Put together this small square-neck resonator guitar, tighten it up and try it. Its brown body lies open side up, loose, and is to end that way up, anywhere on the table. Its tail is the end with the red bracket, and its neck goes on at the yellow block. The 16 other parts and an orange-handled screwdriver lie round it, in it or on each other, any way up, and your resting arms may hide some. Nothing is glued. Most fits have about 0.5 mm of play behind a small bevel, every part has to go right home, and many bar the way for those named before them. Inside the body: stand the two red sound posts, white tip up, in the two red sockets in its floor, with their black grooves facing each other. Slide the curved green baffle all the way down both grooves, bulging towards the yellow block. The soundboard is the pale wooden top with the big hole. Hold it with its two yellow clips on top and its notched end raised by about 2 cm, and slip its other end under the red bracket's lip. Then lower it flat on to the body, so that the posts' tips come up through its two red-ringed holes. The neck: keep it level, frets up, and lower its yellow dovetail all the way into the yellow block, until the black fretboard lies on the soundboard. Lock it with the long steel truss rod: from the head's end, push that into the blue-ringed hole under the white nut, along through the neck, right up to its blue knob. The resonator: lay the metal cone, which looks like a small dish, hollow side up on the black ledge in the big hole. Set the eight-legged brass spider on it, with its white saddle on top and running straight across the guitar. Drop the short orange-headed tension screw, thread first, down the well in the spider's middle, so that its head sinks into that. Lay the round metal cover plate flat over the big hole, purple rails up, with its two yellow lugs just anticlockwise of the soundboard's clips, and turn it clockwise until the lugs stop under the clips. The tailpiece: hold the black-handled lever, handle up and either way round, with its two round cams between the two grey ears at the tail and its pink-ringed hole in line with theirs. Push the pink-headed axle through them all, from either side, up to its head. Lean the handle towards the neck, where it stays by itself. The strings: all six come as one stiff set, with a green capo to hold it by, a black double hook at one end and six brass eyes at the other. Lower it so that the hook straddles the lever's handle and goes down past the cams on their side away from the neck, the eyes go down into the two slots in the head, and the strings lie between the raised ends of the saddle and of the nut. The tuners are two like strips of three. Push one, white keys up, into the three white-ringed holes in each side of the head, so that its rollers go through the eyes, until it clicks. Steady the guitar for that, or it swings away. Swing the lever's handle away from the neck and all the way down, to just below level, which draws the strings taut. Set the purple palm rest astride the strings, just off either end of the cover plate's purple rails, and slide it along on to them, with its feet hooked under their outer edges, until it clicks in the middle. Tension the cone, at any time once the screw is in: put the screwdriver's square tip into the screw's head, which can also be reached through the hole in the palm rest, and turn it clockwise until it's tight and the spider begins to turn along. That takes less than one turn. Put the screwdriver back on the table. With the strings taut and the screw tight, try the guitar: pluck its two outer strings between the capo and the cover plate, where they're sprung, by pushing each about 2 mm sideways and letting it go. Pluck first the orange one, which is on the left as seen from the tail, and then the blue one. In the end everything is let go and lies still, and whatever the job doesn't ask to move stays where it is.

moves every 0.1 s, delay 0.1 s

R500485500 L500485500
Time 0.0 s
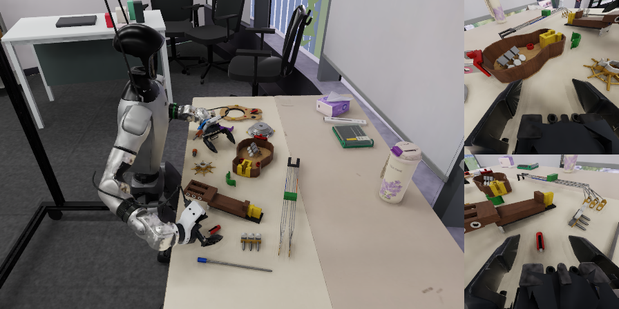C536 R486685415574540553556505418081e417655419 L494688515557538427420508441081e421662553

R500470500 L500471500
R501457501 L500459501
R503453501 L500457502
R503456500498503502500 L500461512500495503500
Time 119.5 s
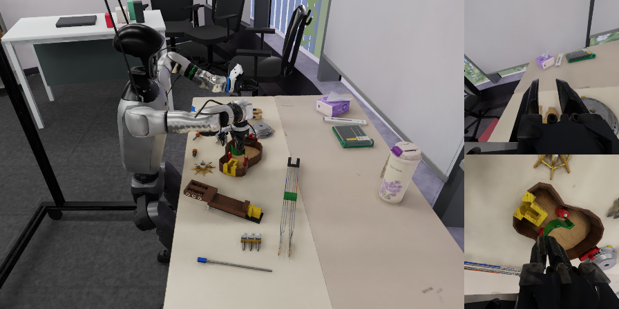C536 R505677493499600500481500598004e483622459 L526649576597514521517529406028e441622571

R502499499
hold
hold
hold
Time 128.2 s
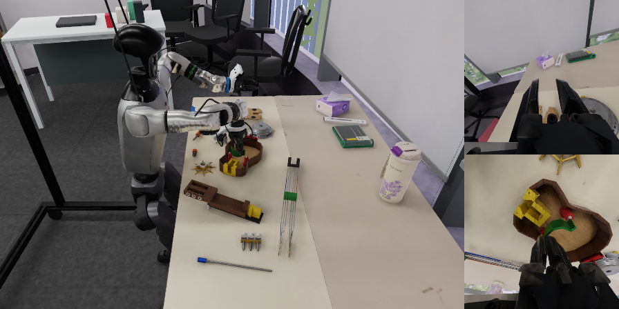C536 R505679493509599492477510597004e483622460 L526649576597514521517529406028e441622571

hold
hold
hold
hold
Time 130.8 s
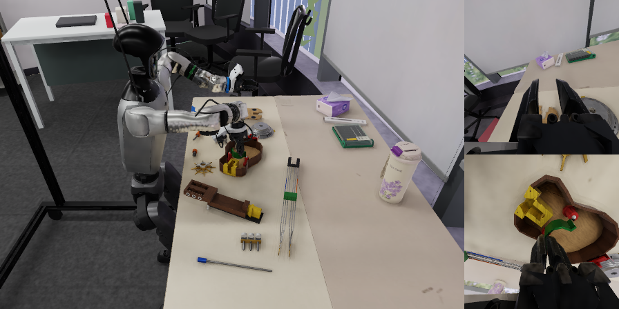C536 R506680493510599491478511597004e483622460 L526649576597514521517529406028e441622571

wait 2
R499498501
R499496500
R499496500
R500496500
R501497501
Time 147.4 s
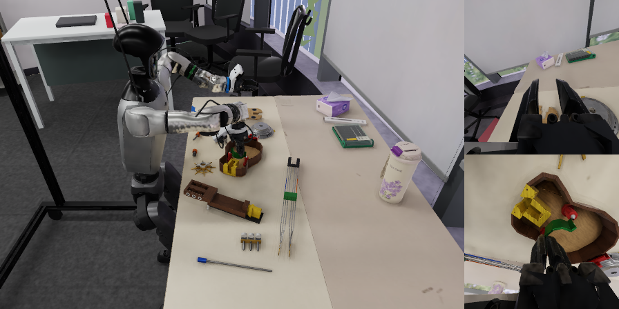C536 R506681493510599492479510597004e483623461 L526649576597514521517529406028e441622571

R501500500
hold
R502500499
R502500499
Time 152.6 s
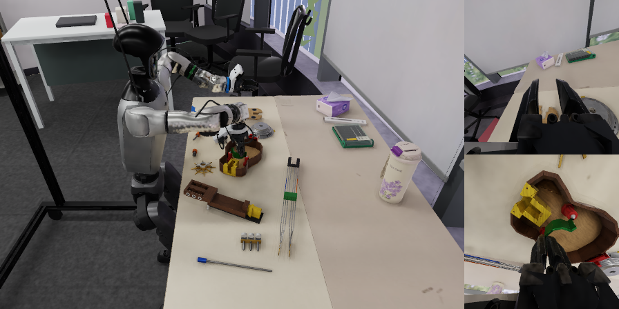C536 R507681493510599494478508597004e483623460 L526649576597514521517529406028e441622571

R493512496
R500500500500500500497
R500500500500500500497
hold
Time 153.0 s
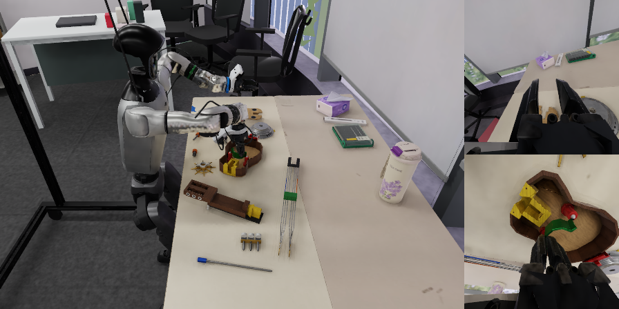C536 R507681493511599494477508597004e483623459 L526649576597514521517529406028e441622571

hold
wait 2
R500498499
R500494499
R500494500
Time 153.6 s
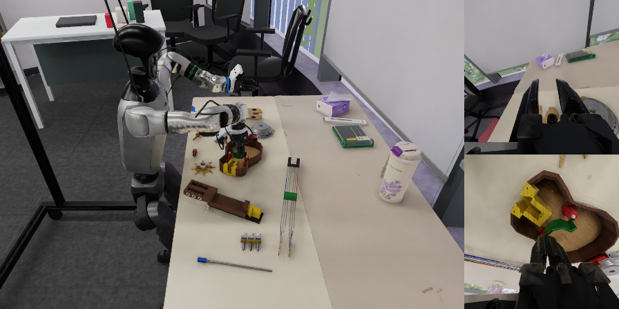C536 R506681493510599494478508597004e483623460 L526649576597514521517529406028e441622571

R501495500
R503495500
R503496501
R503496500
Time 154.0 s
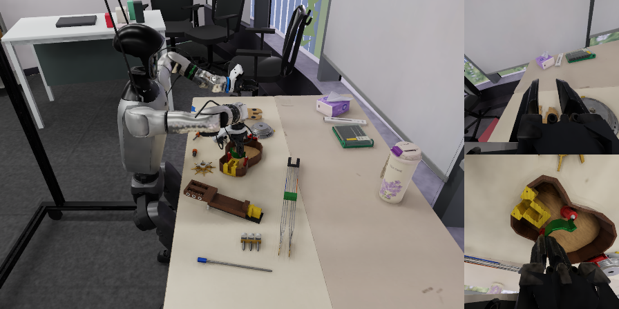C536 R506680493510599494478508597004e483623459 L526649576597514521517529406028e441622571

R503495500
R502496501
R501498501
hold
hold
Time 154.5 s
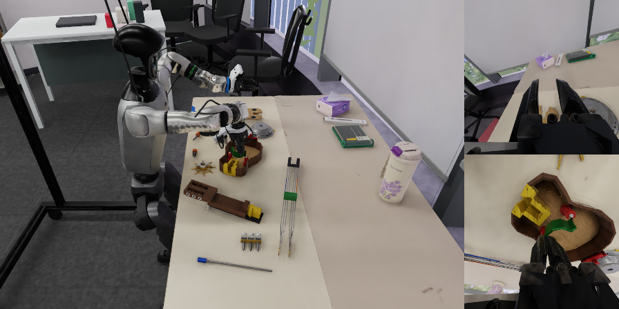C536 R506680494510599495478507597004e483622459 L526649576597514521517529406028e441622571

hold
R499499498498502497497
R498497496496503495497
R498498497496502496497
R499499498498501498497
hold
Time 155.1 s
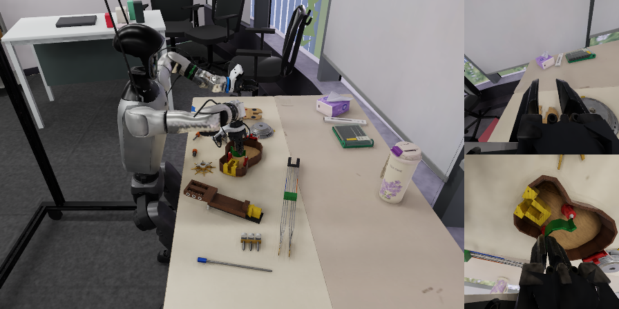C536 R506679493514599492481511598004e483621458 L526649576597514521517529406028e441622571

hold
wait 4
R500502500
R500503500499499499497
R500504500
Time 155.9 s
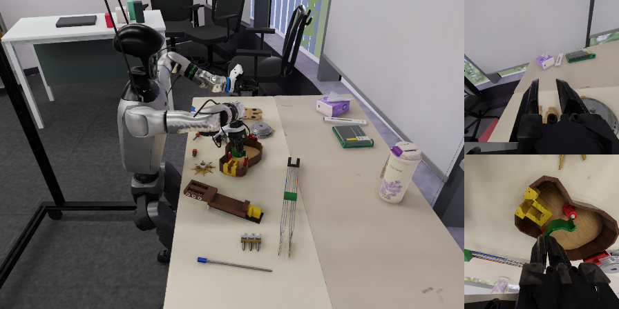C536 R506679493514599491481512598004e483621458 L526649576597514521517529406028e441622571

R499504501
R499505501
R499505501
R499507501
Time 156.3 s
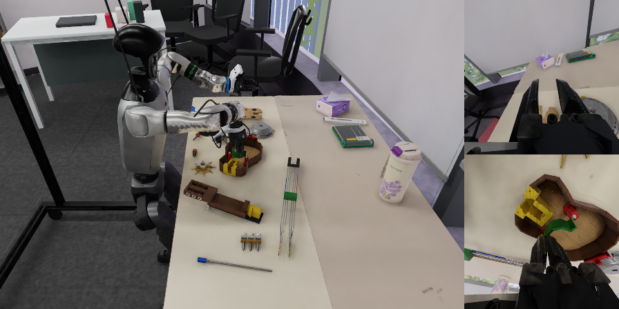C536 R506680493515598491481512597004e483622458 L526649576597514521517529406028e441622571

R499507501
R499509500
R500500500
hold
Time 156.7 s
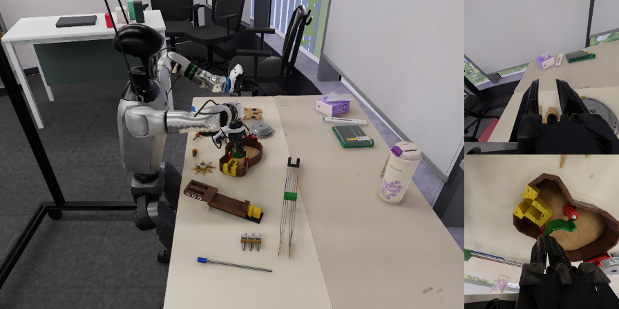C536 R506680493516598491480512597004e483622458 L526649576597514521517529406028e441622571

hold
hold
R499501501
hold
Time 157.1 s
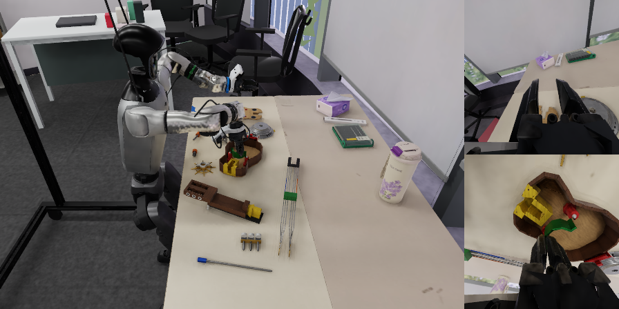C536 R506680493516598491481512597004e483622459 L526649576597514521517529406028e441622571

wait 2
R499503500
R499504500
R500504500
R500504500
R500504500
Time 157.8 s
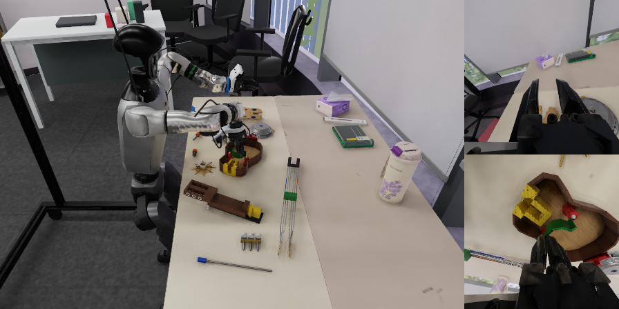C536 R506680493515598491480512597004e483622459 L526649576597514521517529406028e441622571

R500503499
R500502499
R500501499
R500500499
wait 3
R500501499
hold
R499503499
R499504499
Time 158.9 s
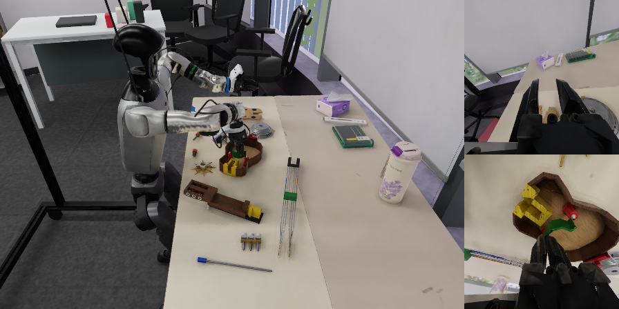C536 R506680493515598490480513597004e483622459 L526649576597514521517529406028e441622571

R500505499
R500504499
R500504499
R500503499
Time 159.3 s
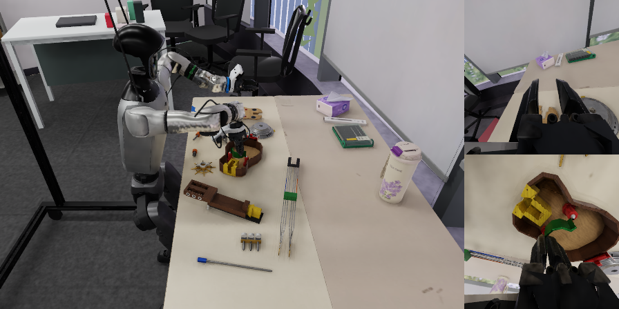C536 R506680493515598491481512597004e483622459 L526649576597514521517529406028e441622571

R500502498
R500501498
R499500498
R499500498
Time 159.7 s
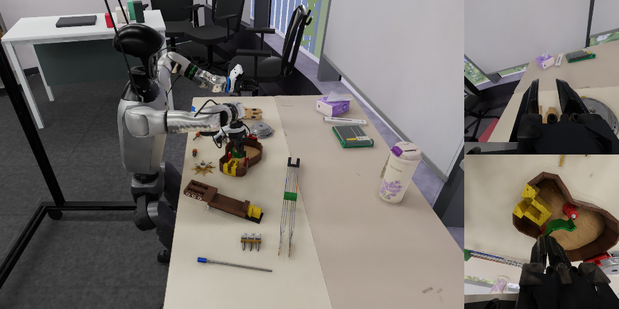C536 R506680493515598491480512597004e483622459 L526649576597514521517529406028e441622571

hold
R499502499
R499503500
R499504500
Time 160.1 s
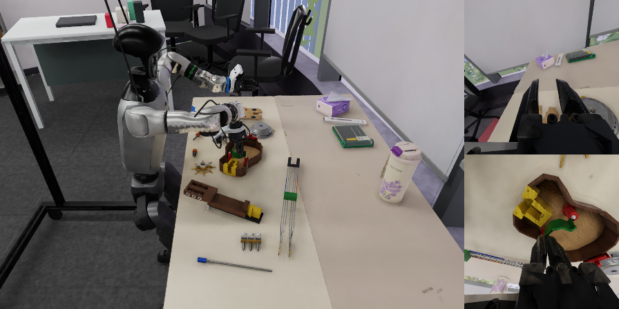C536 R506680493515598491480512597004e483622459 L526649576597514521517529406028e441622571

R500504500
R499503501
R500502501
R500501501
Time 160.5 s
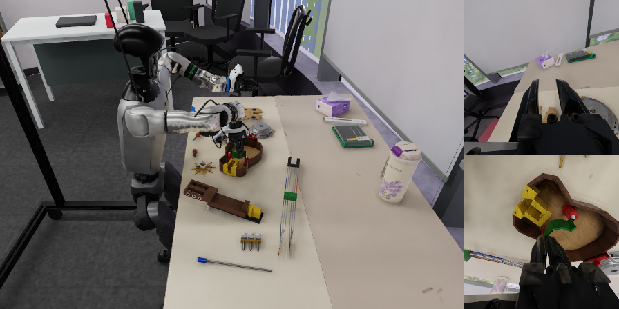C536 R506680493515598491481512597004e483622459 L526649576597514521517529406028e441622571

hold
R500500500
hold
R500499500
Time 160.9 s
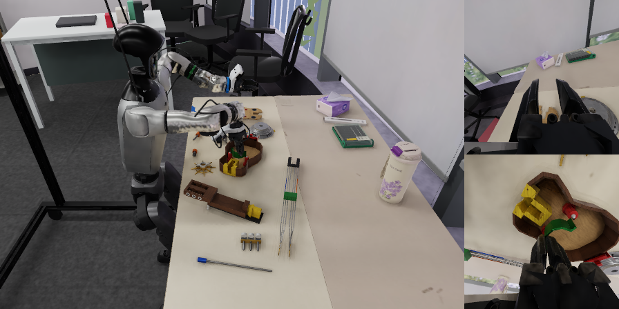C536 R506680493515598490481513597004e483622459 L526649576597514521517529406028e441622571

R501500501
R501500500
hold
hold
R501500499
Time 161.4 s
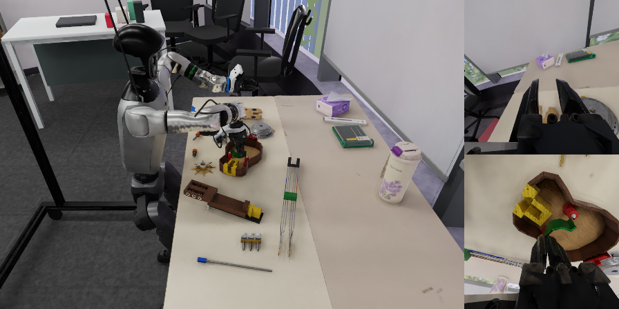C536 R507680493515598490480513597004e483622459 L526649576597514521517529406028e441622571

R501500498
R501501498
R500501498
R499502498
R498502498
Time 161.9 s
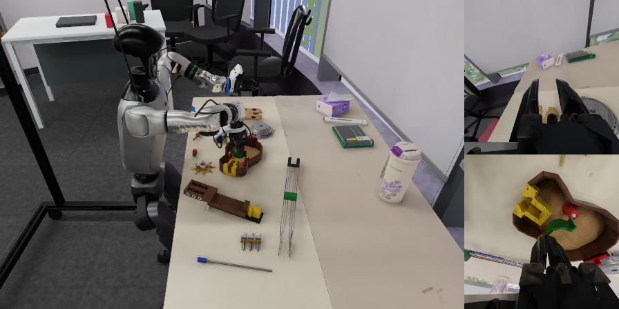C536 R506680493515598491481512597004e483622459 L526649576597514521517529406028e441622571

R498503499
R498503499
R499503499
R498503499
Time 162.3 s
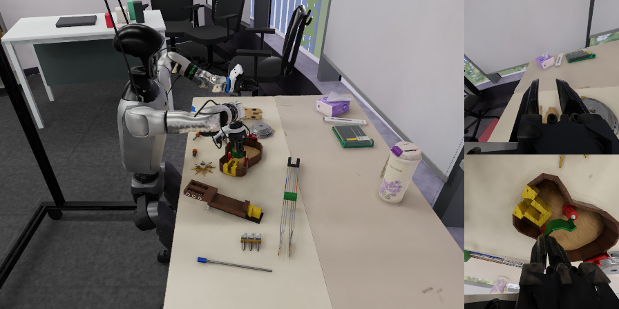C536 R506680493515598491480512597004e483622458 L526649576597514521517529406028e441622571

R498503499
R498503499
R498503500
R498503500
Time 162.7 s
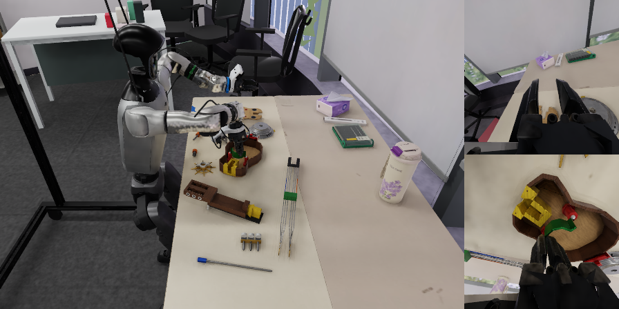C536 R506680493515598491481512597004e483622458 L526649576597514521517529406028e441622571

R498503501
R498502501
R498502502
R499501502
R499501502
R499500502
R499500501
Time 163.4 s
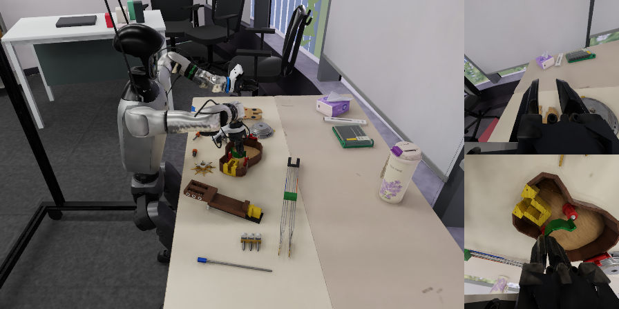C536 R506680493516598490481513597004e483622459 L526649576597514521517529406028e441622571

R500500501
hold
R500499501
R500500501
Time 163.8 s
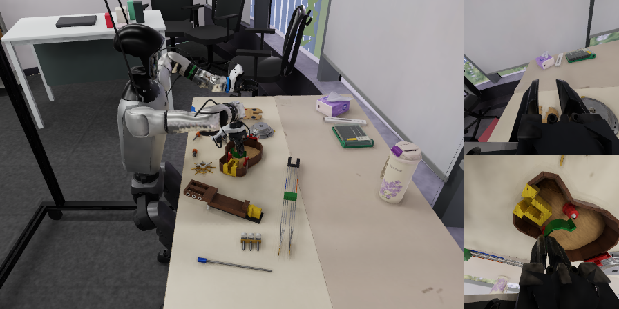C536 R507680493515598490481513597004e483622459 L526649576597514521517529406028e441622571

hold
R500500501
R501500500
R500500499
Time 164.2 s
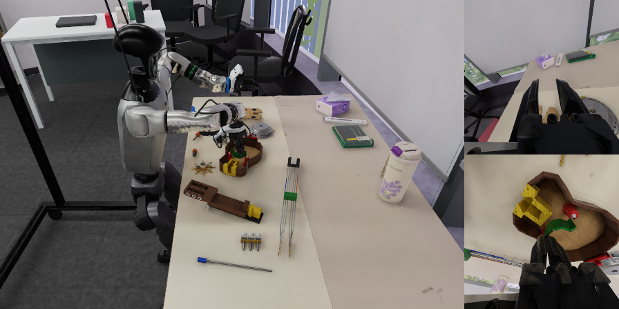C536 R507680493515598490480513597004e483622459 L526649576597514521517529406028e441622571

hold
R500499499
R499501499
R499503499
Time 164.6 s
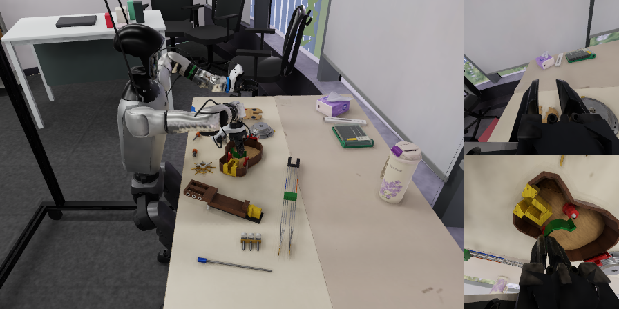C536 R507680493515598491480512597004e483622459 L526649576597514521517529406028e441622571

R499504499
R499504499
R498504498
R498503498
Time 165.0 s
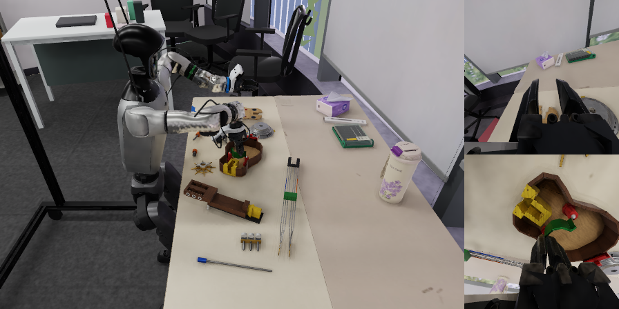C536 R506680493515598491480512597004e483622459 L526649576597514521517529406028e441622571

R498502499
R498502499
R498502500
R498502500
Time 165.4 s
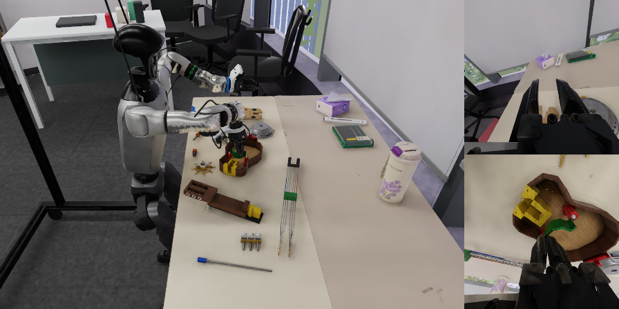C536 R506680493516598491481512597004e483622459 L526649576597514521517529406028e441622571

R498503501
R498503501
R498503501
R498502502
R498501502
R499500502
R499500502
